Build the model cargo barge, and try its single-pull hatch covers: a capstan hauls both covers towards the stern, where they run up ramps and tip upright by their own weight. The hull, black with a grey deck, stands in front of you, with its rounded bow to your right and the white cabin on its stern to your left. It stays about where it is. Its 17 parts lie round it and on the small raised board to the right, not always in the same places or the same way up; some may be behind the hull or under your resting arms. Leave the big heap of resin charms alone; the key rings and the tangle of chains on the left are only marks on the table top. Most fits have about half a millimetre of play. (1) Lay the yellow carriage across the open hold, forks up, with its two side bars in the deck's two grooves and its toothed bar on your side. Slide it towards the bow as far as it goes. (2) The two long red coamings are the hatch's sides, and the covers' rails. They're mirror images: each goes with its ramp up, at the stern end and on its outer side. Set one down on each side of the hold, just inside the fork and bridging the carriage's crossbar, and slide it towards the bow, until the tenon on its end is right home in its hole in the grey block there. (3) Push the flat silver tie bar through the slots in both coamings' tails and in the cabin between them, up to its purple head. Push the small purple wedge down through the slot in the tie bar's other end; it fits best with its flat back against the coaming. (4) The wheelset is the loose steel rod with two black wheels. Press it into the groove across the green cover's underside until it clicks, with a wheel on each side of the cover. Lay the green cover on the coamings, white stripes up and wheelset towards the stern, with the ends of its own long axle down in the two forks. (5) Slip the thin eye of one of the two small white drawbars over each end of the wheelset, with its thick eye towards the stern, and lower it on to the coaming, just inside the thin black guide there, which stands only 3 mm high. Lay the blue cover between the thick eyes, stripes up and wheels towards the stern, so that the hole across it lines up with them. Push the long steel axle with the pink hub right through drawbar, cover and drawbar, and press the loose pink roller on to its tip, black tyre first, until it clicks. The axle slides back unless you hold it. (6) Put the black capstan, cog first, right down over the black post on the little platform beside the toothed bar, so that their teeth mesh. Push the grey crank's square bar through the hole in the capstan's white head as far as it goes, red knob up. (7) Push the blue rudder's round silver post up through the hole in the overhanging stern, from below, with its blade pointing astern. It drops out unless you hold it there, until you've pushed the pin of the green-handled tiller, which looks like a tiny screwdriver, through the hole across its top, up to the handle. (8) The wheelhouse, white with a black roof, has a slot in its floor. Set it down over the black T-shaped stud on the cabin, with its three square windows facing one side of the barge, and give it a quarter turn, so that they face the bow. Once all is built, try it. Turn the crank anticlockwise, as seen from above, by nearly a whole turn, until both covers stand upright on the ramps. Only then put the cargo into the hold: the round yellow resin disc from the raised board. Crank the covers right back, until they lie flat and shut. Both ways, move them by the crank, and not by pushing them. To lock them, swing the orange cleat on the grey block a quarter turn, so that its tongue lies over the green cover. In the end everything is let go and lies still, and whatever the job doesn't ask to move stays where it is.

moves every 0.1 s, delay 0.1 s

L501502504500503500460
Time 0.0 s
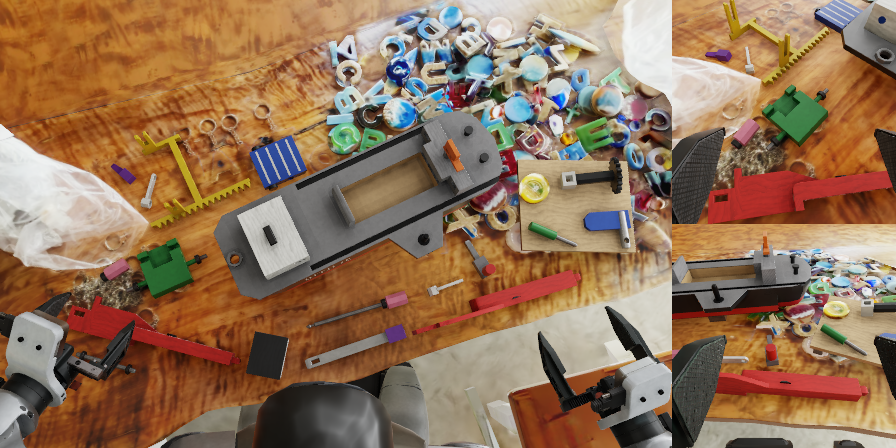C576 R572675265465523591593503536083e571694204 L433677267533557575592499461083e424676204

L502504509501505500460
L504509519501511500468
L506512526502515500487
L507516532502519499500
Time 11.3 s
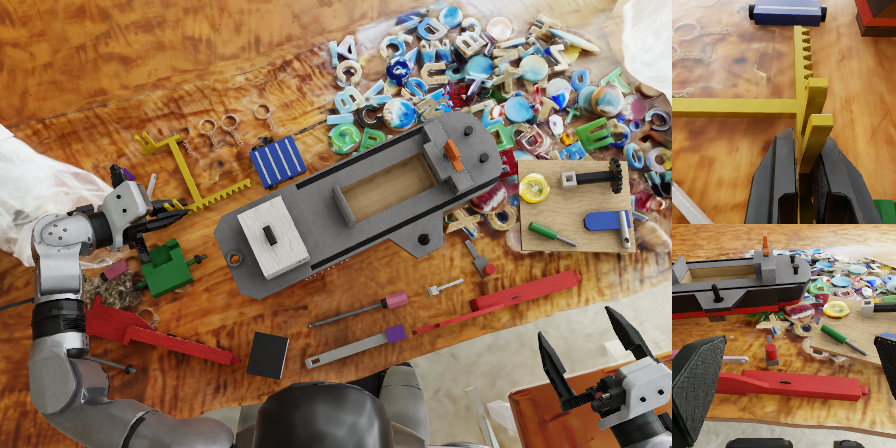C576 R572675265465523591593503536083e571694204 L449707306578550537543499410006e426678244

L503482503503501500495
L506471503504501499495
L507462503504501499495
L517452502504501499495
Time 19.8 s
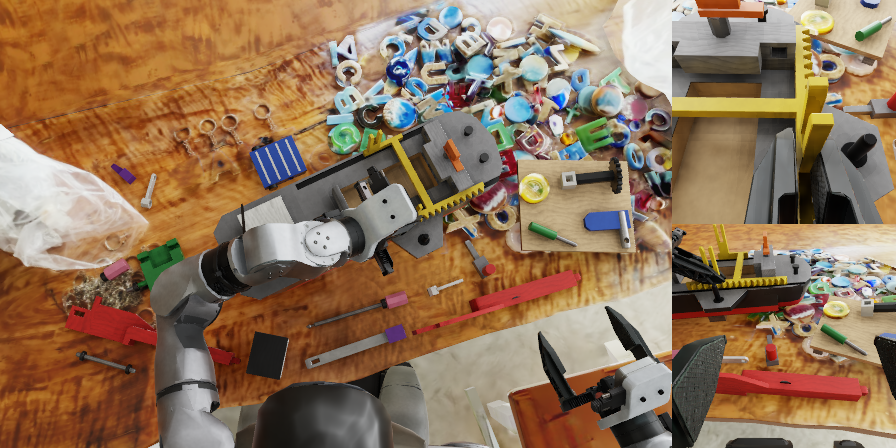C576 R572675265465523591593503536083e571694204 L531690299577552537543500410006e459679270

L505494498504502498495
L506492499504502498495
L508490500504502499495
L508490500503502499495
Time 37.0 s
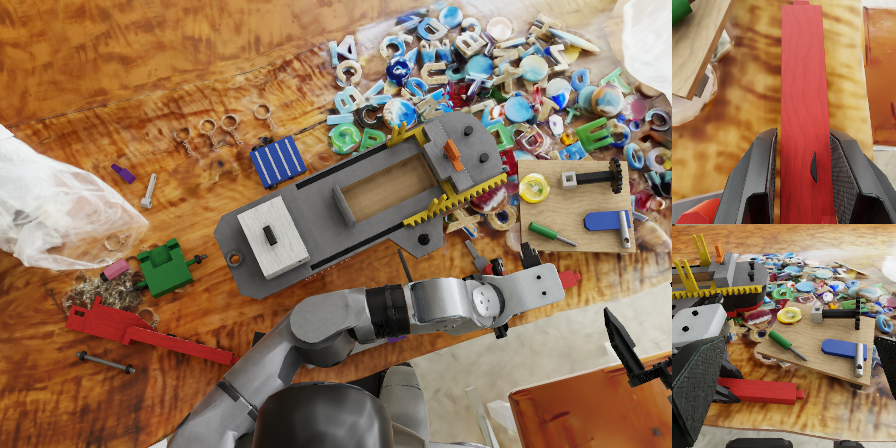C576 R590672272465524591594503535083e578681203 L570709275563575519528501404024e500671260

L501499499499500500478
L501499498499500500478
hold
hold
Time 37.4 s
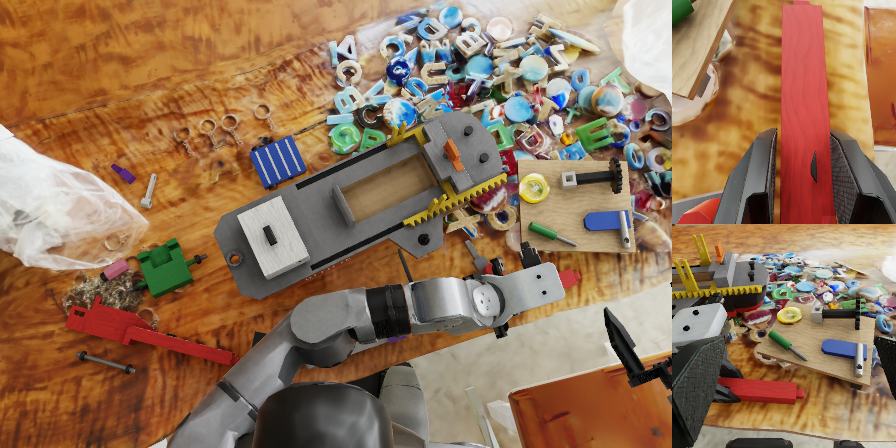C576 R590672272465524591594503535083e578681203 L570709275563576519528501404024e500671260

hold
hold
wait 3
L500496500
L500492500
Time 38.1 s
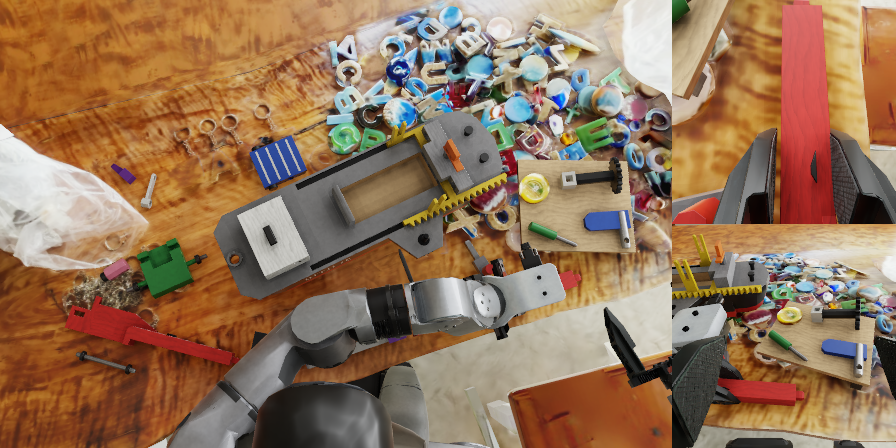C576 R590672272465524591594503535083e578681203 L570709275563576518528500404024e500670260

L497483502
L494476504500501500490
L481469509499504502490
L472466510498507504490
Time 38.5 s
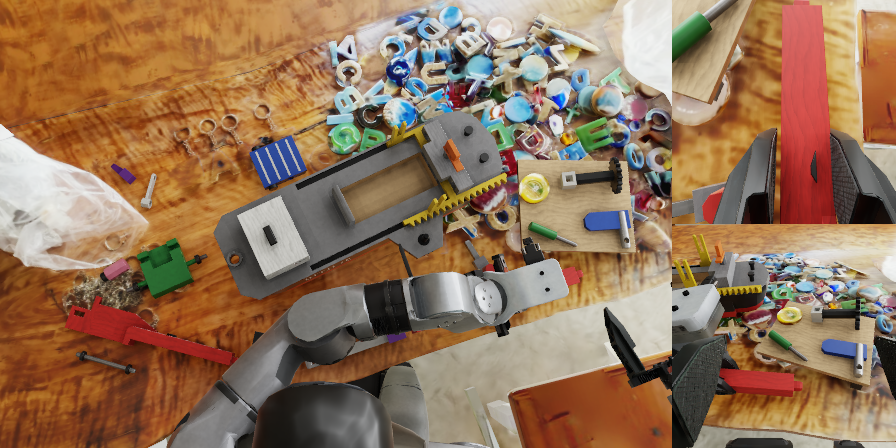C576 R590672272465524591594503535083e578681203 L568701277562576517526500404024e497665262

L460466511497512506490
L454466511496514508490
L447467517497514509490
L445468520497513510490
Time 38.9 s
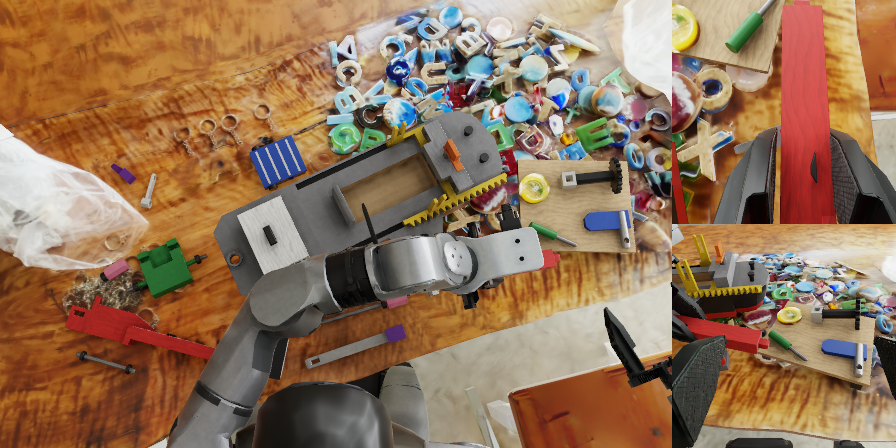C576 R590672272465524591594503535083e578681203 L552688283558581507513498401024e488654267

L445469522498510509490
L448469521498508507490
L448471526500500503490
L451472527502494500490
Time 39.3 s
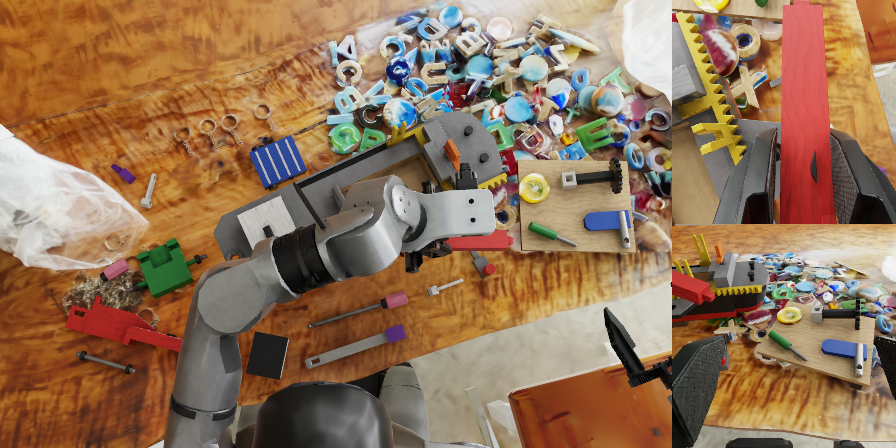C576 R590672272465524591594503535083e578681203 L534676290552585498504496400024e477644267

L462478522503488495490
L471482520505484493490
L485489510503489494490
L492493507503488493490
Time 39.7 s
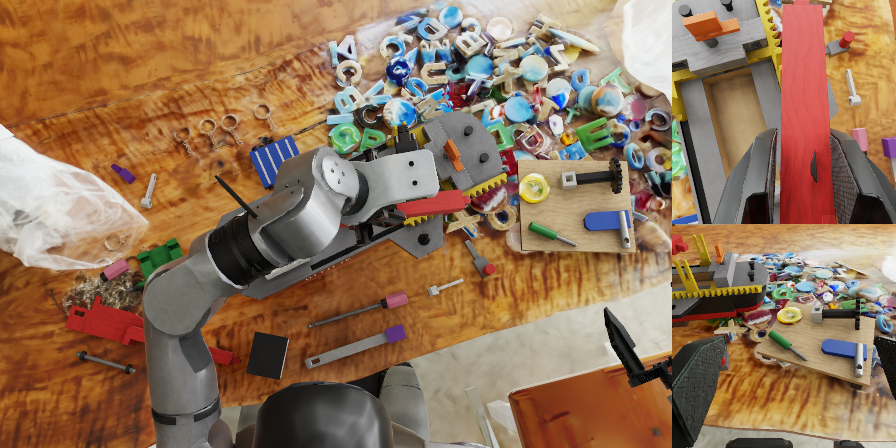C576 R590672272465524591594503535083e578681203 L522670297556582510519499402024e467642268

L494494509504484491490
L497496507504481489490
L501498504504482489490
L504501500503488491490
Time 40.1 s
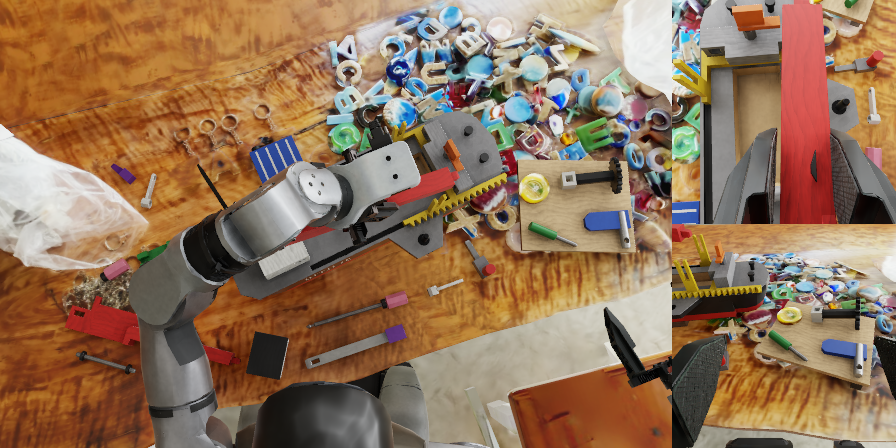C576 R590672272465524591594503535083e578681203 L521672300559576526539501408024e463648270

L505501497502493493490e492512503
L504502499502495496490e491505500
L504505499501497497490
L503506500501498498490
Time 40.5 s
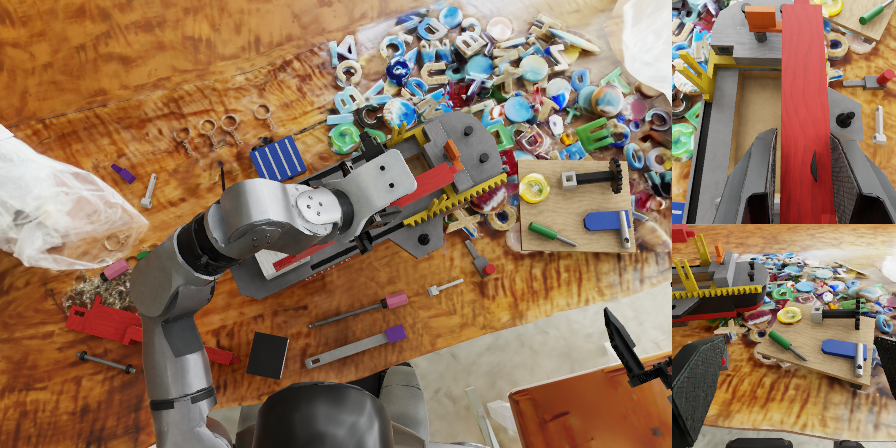C576 R590672272465524591594503535083e578681203 L522673299561573532545501411024e461653271

L500505502
L500504502
L499504502
L499503502
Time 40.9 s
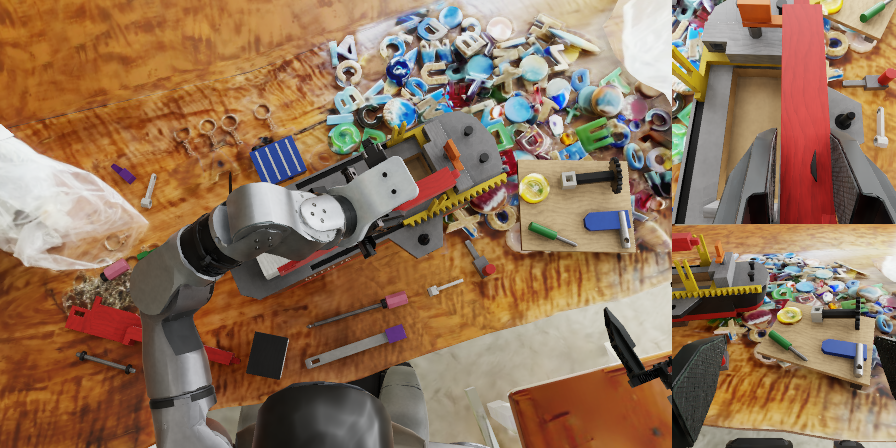C576 R590672272465524591594503535083e578681203 L523676299561572532546501411024e461655272

L499501503
L499500503
L499499503
L499499503
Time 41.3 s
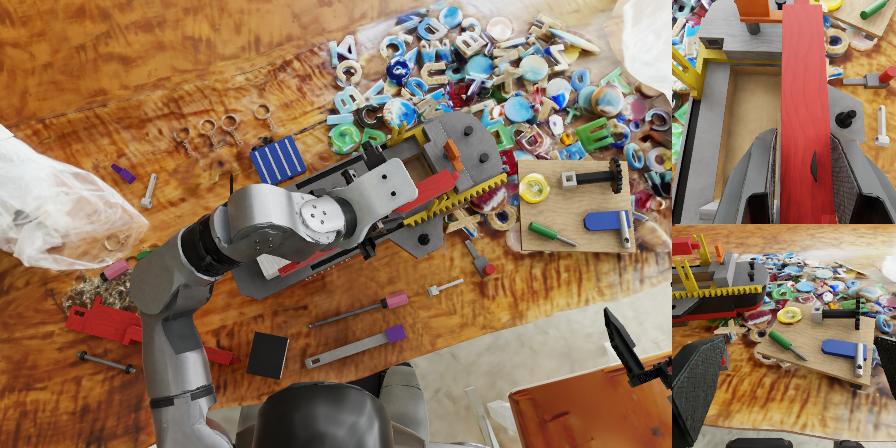C576 R590672272465524591594503535083e578681203 L523677299562572532545501411024e460656272

L499498503
L499498503
L499498503
L499498503
L499498503
L499498503
L499499503
L499499502
L499499502
L499498502
L499499502
L499503502
L500507503
L500511503
L500514503
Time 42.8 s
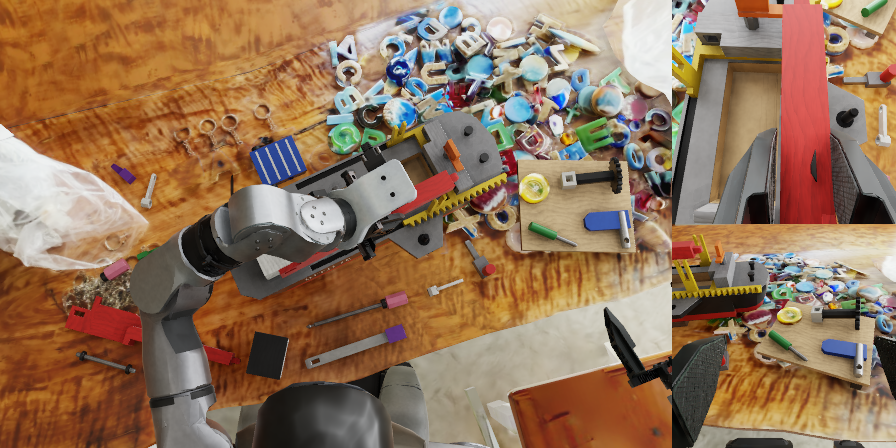C576 R590672272465524591594503535083e578681203 L523679299562572532546500411024e460658272

L500516501
L500515502
L500508502
L500507502
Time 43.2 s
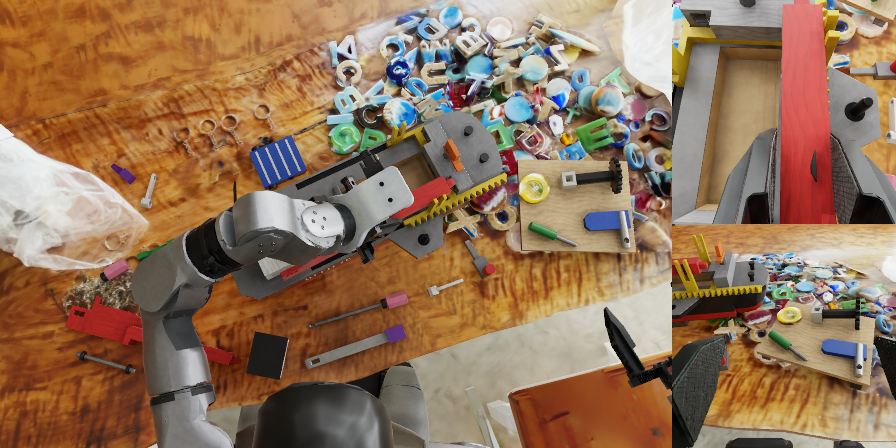C576 R590672272465524591594503535083e578681203 L523685299562572532546500411024e459662272

L500507502
L499508502
L500505502
L500504502
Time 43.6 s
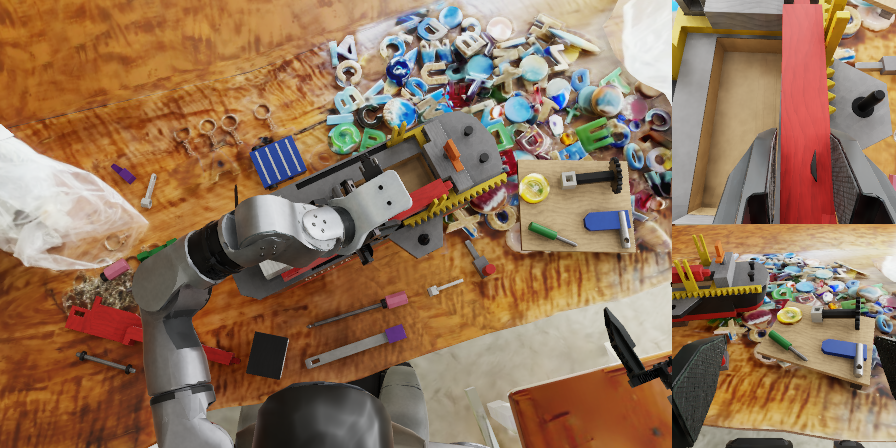C576 R590672272465524591594503535083e578681203 L523688299562572532546500411024e458664272

L500505502501501499490
L500505502501502499490
L501505502501503499490
L500502502
